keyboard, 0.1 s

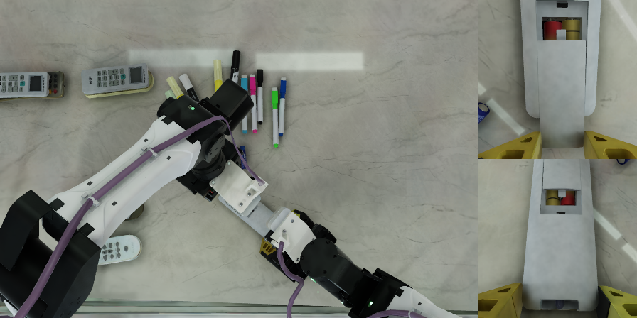R 57 834 34, -57 67 47, 64 0 77, 44. L -46 815 121, 14 97 -19, -63 -6 -78, 25. Camera 847, -1 98 20, 100 1 0

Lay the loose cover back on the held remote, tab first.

R> x10 L> s1 z13
